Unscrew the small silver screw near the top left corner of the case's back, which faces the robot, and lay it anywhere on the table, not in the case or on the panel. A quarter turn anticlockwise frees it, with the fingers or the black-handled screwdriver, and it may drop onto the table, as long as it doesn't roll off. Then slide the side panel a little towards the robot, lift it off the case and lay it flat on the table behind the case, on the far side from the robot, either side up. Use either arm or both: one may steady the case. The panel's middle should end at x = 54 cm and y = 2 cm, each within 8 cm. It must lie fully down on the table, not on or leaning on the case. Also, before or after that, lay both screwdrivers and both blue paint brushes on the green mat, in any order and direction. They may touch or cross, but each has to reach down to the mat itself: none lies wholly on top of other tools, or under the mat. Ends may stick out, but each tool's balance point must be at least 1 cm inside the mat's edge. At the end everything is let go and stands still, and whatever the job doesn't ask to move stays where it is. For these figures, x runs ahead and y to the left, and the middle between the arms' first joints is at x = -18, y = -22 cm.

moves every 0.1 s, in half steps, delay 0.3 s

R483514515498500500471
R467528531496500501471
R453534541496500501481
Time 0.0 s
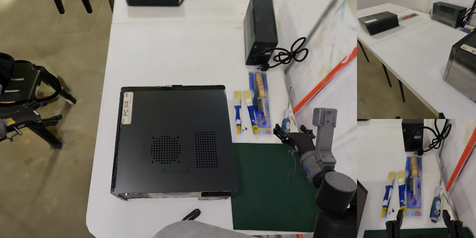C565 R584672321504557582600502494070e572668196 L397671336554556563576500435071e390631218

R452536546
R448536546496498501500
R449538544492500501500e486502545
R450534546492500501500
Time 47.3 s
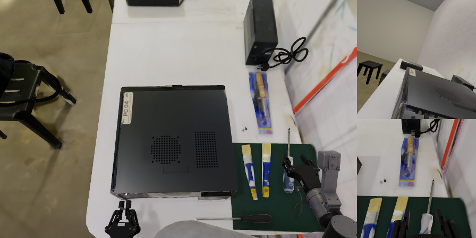C565 R590688302501555584600500499047e604640168 L461668266500500600592462500015e413616170

L500500512
L501500514
L499500514e489514516
L498500511e488512514
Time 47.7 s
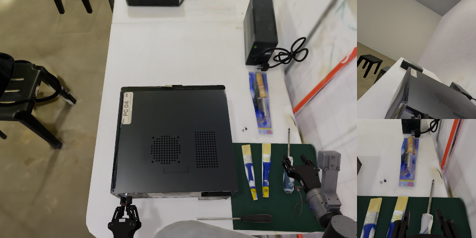C565 R590688302501555584600500499047e604640168 L462668269498500600587451501015e411620174

L503498506502502498485
L502500502500500498486
L500500500500500500494
hold
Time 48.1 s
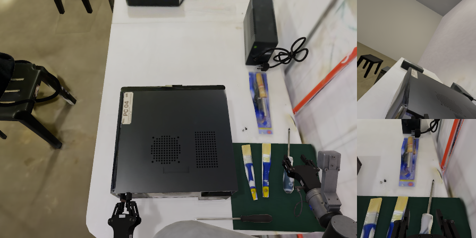C565 R590688302501555584600500499047e604640168 L462668271498500600587450502011e409622176

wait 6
L502500500500500488496
L502500500499500476496
L502500500501500463496
L502500500502500455496
L500500500501500451496
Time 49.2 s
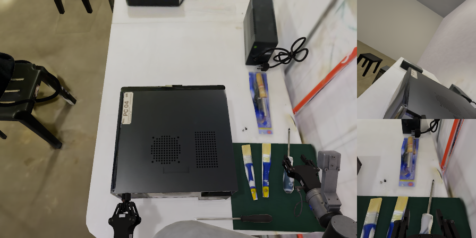C565 R590688302501555584600500499047e604640168 L462668271498500600584445502006e409622176

L498500500499500443496e520484476
L500498500501500439496e494496501
L500498500502498436496
L500498500502498435496
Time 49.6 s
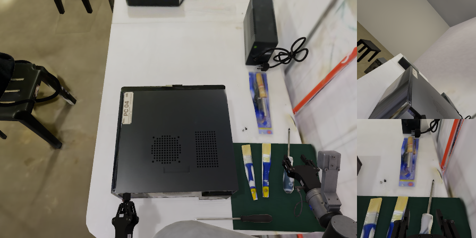C565 R590688302501555584600500499047e604640168 L462668271498500600562421501006e410621174

L500500500502500436496
L500498500501500439496e525472469
L500498500500500447496e526472467
L498498498500498447496
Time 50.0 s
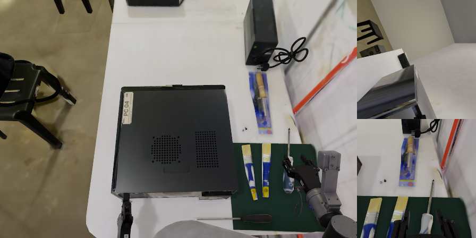C565 R590688302501555584600500499047e604640168 L462668271497500600529404501006e409621176

L498498500502500445496
L496498501502500445496
L496498503502500447496
L498498502502498445496
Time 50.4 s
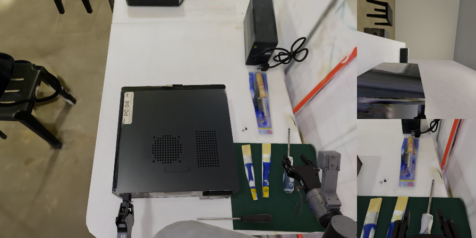C565 R590688302501555584600500499047e604640168 L462668271498500600487401500006e411617172

L498496502502498445496
L498496502503500451496e510490488
L496496503502500457496e519486480
L496496503502498477496
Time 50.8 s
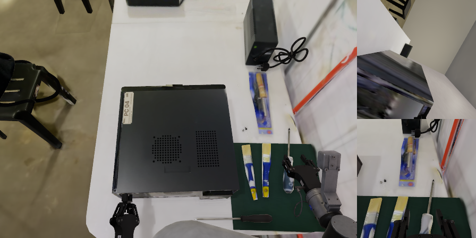C565 R590688302501555584600500499047e604640168 L462668271498501600448414500006e410616173

L496496503
L497496505
L497496505
L497496505
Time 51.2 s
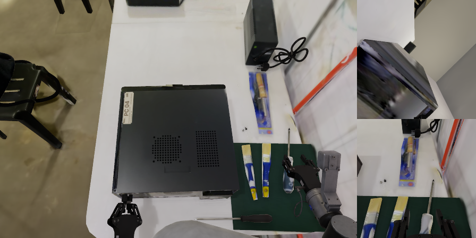C565 R590688302501555584600500499047e604640168 L462668271498501600429429499006e411614171

L497496505
L496496503
L496496503
L498496490
L498496478
L499502472499500504496
L506520468493504507496e522476478
L510538476489506518496e528484476
L505554483485506527496
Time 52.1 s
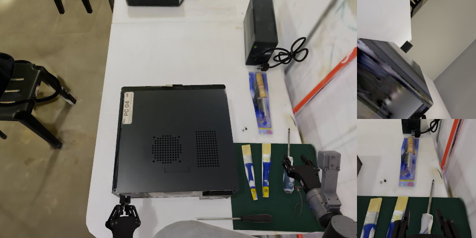C565 R590688302501555584600500499047e604640168 L461667269497499600430429497006e412613170

L506556491483508530496
L509556492481510530496
L507554495479512528496
L507552495479514526496
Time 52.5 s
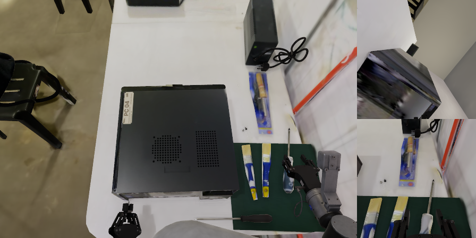C565 R590688302501555584600500499047e604640168 L463674265500506600441419505006e415611168

L507548497479516526496e466506525
L507548497479516526496e461508530
L514546497478516522496
L512546498476516523496
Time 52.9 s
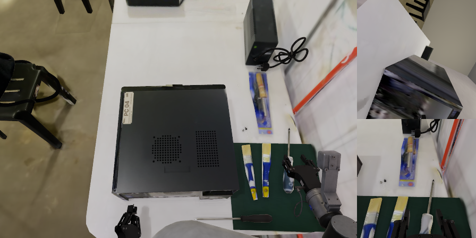C565 R590688302501555584600500499047e604640168 L464684264506520598460411521006e414612169

L510546498476516525496
L510544498480516522496
L507526497488510512496e475518529
L507522497488508512496e473518531
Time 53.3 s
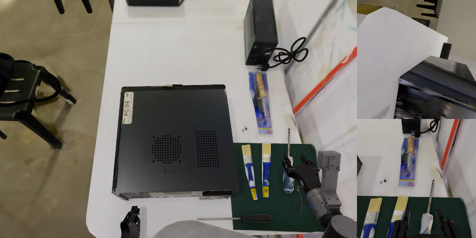C565 R590688302501555584600500499047e604640168 L465695264511540591484410541006e407614174

L509528494486510513496
L509526496488508510496
L505522495490506510496
L506516497491506508496
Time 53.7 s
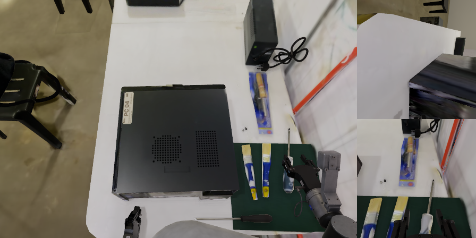C565 R590688302501555584600500499047e604640168 L465700264512548587495413549006e404617178

L505518495491506508496
L505518495491506508496
L505518495491506508496
L505516495493504505496
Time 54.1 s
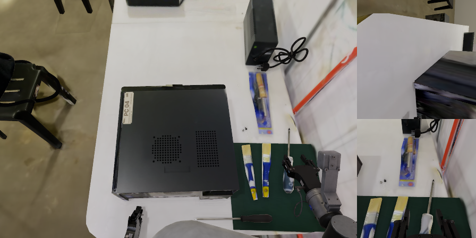C565 R590688302501555584600500499047e604640168 L466704265512554584503416554006e402619181

L503510495494502503514
L503506493496502501511
L503504493498502500508
L501504494
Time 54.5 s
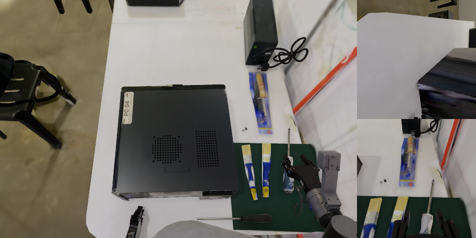C565 R590688302501555584600500499047e604640168 L467706265512558581508418557007e401622183

L500506492
L500506492
L501506494
L501504496
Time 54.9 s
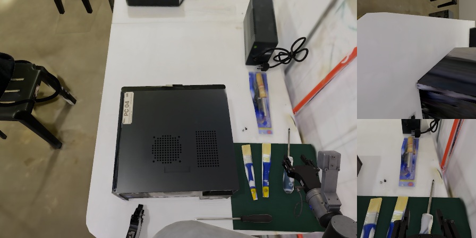C565 R590688302501555584600500499047e604640168 L467706265512558581509418557015e401622184

hold
hold
hold
hold
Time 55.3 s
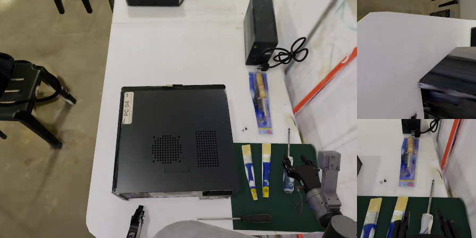C565 R590688302501555584600500499047e604640168 L467707264512558580509419558015e401621183

L500470498510496498500
L499442494522494498500
L496420491530492496513
L491410496534490496513
L487408498534488496508
L484406503534488498500
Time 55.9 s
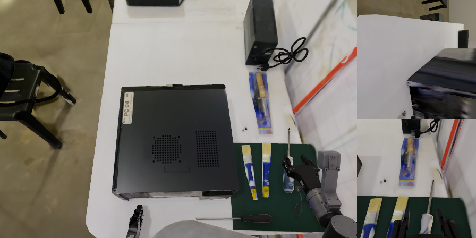C565 R590688302501555584600500499047e604640168 L467698264511548587507412548018e402618181

L485408507534490498500
L483412509532490498500
L488446514520492498500e496502503
L493476520508496499500e488514514
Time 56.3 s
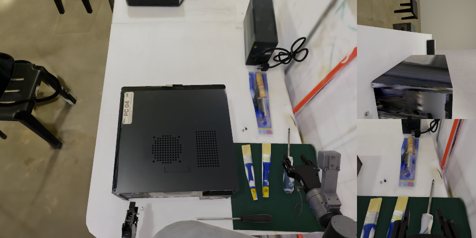C565 R590688302501555584600500499047e604640168 L465678264505524597502403523028e406612175

L500486522
L499492514
L498496513
L499496514
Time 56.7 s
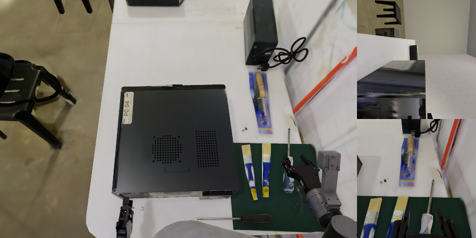C565 R590688302501555584600500499047e604640168 L463669267501512599500401512028e406612175

L497496517
L497496519
L499496516
L498496511504500501473
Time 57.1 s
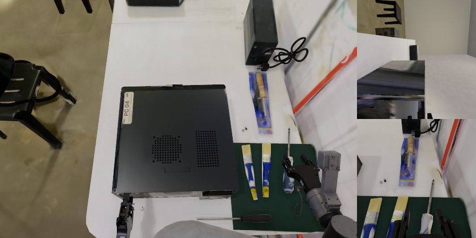C565 R590688302501555584600500499047e604640168 L463668270501512599500401512028e405613176

L499496504504500501473
L498498502502498500485
L498498502500498500487
L498500502500500500487e495504507
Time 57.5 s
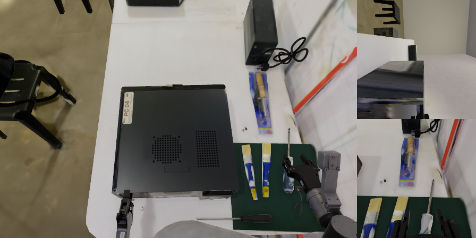C565 R590688302501555584600500499047e604640168 L463668272502510599500401510014e405615176

L498500502500500500487e493504507
hold
hold
hold
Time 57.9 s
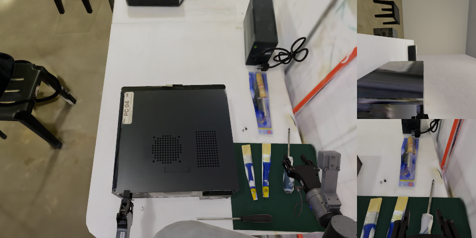C565 R590688302501555584600500499047e604640168 L463668272501510599500401510014e405615177

hold
L499500496
L500502490
L499502486
L499504484
L498504488
L500504488
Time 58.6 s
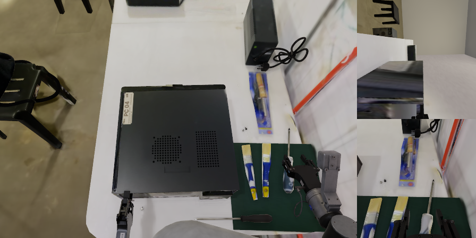C565 R590688302501555584600500499047e604640168 L463668271501510600500400510014e405615177

L499502486
L500502488
L499502494
L499502496
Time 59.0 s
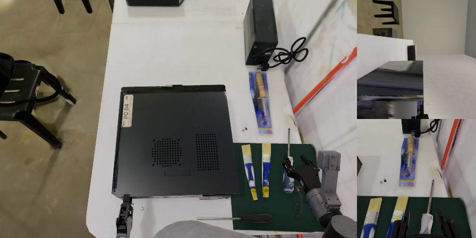C565 R590688302501555584600500499047e604640168 L463668269501510600500400510014e405614176

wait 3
L500502498500500500514
L500502500500500500511
L500502500500500500509
hold
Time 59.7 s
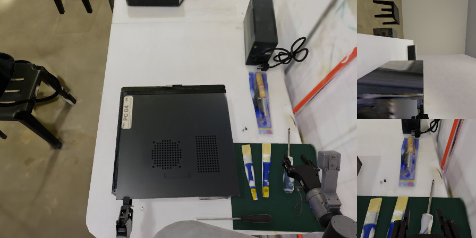C565 R590688302501555584600500499047e604640168 L463668268501510599500400510015e405613175

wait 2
L523496502504510499500
L545494504508522499500
L535496502506516499500
L529498503506514499500
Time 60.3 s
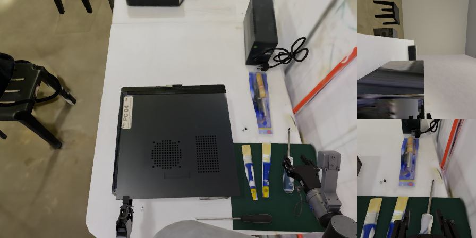C565 R590688302501555584600500499047e604640168 L464668268502510599500400510024e405613176

L533496504508516499500
L533496504508516500500
L527498503506512501500
L516498501502508500500
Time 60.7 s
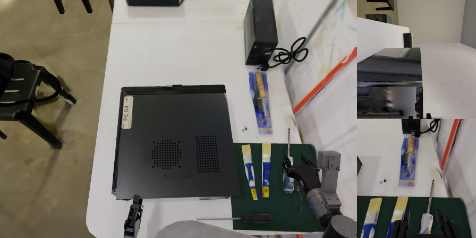C565 R590688302501555584600500499047e604640168 L472667268516504599500400504024e403616179

L513498504502506500500e490510514
L513496506
L514498508502504500500
L514498508502504500500
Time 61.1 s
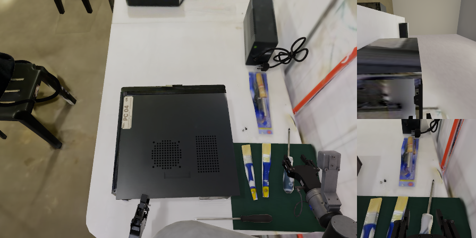C565 R590688302501555584600500499047e604640168 L475667269521502598500400502024e402618181

L514496508504504499500
L511498506
L507500503500502500476
L502498500500502500476
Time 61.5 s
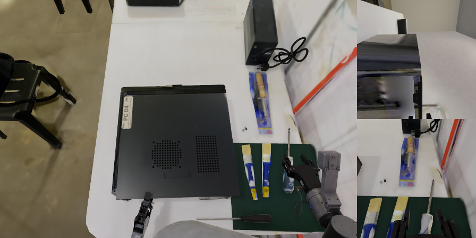C565 R590688302501555584600500499047e604640168 L478667270524501597500400501024e401621183

L502496500500502500488
L502498500500500500495
L500498500502500500495
L500498500502500500495
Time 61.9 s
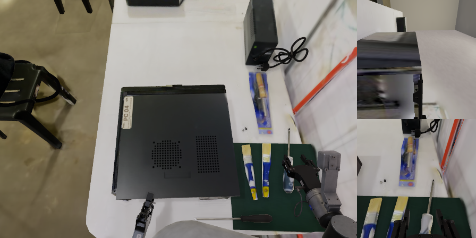C565 R590688302501555584600500499047e604640168 L479667271525500597500400500006e401622183

hold
hold
hold
hold
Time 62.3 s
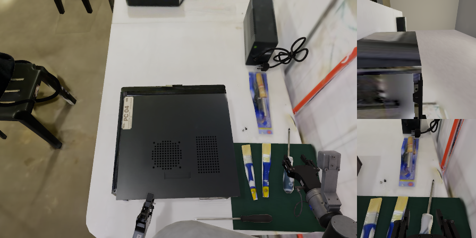C565 R590688302501555584600500499047e604640168 L479667270525500597500400500006e401622183

L500476500512500500495
L500452500522500500495
L500438500529500503495
L500434500531500502495
L496434503533500500495
L493434505533502500494
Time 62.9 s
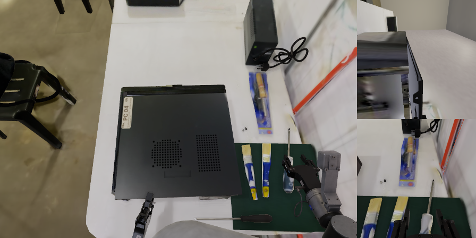C565 R590688302501555584600500499047e604640168 L479661270525490596500401490007e402622183

L479448526523504502494e487490508
L466458545516508501494e472480524
L470472534510506500494
L472480534508508500493
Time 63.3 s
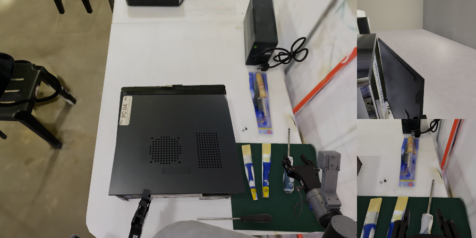C565 R590688302501555584600500499047e604640168 L477647272527469591500405468008e400622184

L462486546504510499493
L454486558502510502493
L500500500500500500493
L500500500500500500493
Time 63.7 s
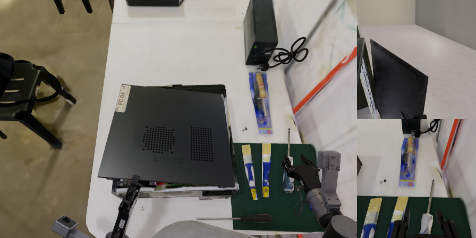C565 R590688302501555584600500499047e604640168 L473644278530466589498406465009e396619188

L489510506490502490493
L488498512
hold
hold
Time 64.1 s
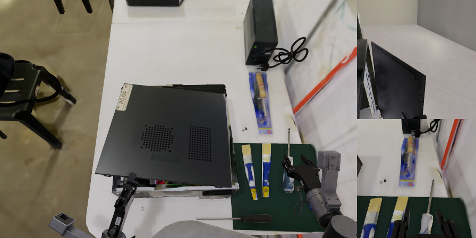C565 R590688302501555584600500499047e604640168 L470645280531467589496406466008e395618190

hold
L511506484496494501494
L521514470492490501494
L528524462486486501494
L529528460484486501494
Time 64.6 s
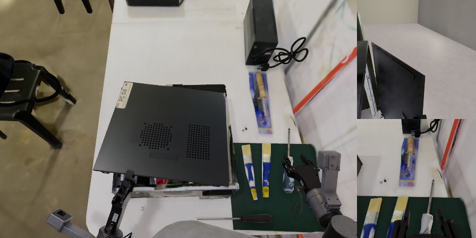C565 R590688302501555584600500499047e604640168 L469645281531467589496406467008e394617191

L528536462482488499494
L526542465479490498494
L519546472479494498494
L514546479480498500494
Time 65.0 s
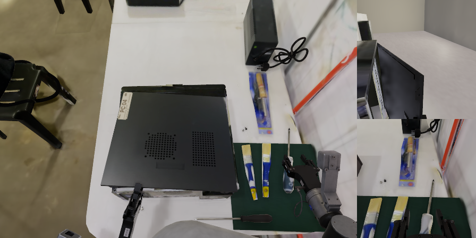C565 R590688302501555584600500499047e604640168 L474649273523475594500403474008e400619184

L508530488488500500494
L506526491490500500494
L504530491488500500494
L504530491487500498494
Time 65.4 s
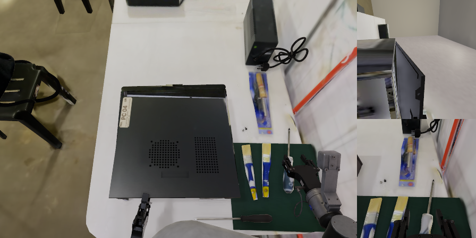C565 R590688302501555584600500499047e604640168 L477657269519487597501401486008e404620180

L505520493492500500494
L505518493494502499494
L505518493494502499494
L505520493492500500494e507496493
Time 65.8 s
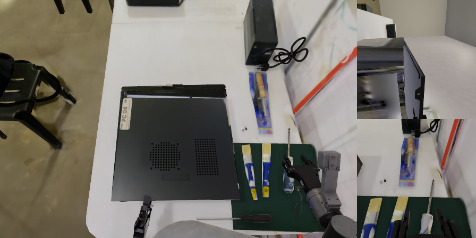C565 R590688302501555584600500499047e604640168 L478661268519493598501400492008e405621179

L503520495492500500494
L505518495494502499494
L505516493494502499494
L503512495
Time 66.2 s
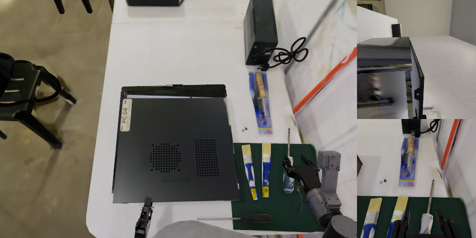C565 R590688302501555584600500499047e604640168 L478664267519496598501400496007e405621179

L503508495
L503506495
L503506495
L503506495
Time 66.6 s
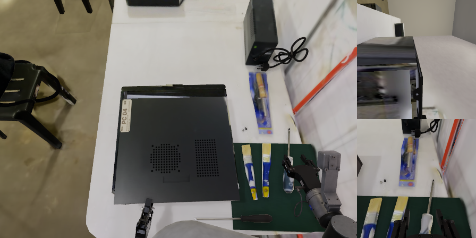C565 R590688302501555584600500499047e604640168 L478666267519498598500400498006e406620178

L503506495
L502506498
L502504498
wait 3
L500502498498500500517
L500502498500500500517
L498502500500500500513
L499498504
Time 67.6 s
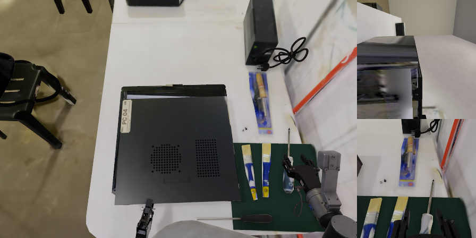C565 R590688302501555584600500499047e604640168 L479666267520499598500400499007e406620178

L499496504
L498496502
hold
L500498508500502500500
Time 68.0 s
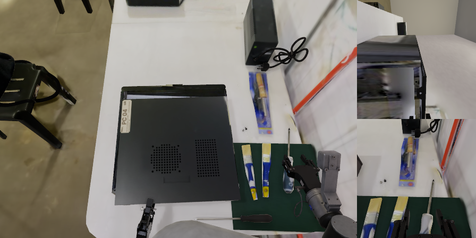C565 R590688302501555584600500499047e604640168 L479667266520500598500400500022e405620178

L500498512500504500500
L501496514502506500500
L501498514
L501498514500506500500
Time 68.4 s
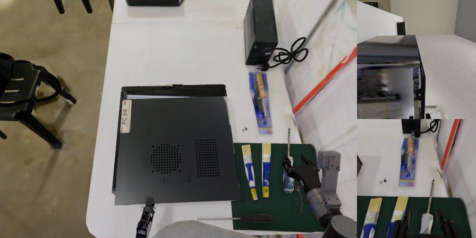C565 R590688302501555584600500499047e604640168 L479666268521500598500400500022e405620179

L501498514500506500500
L500498508500504500479
L500500502500500500479
L500502500500500500490
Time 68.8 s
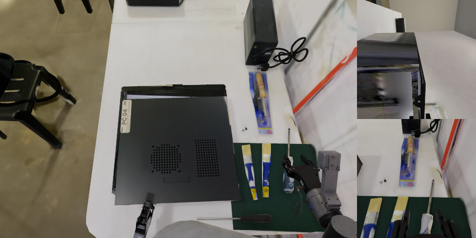C565 R590688302501555584600500499047e604640168 L479666270524499597500400499022e403621181

L500502500500500500495
L500500500500500500495
L500500500500500500495
hold
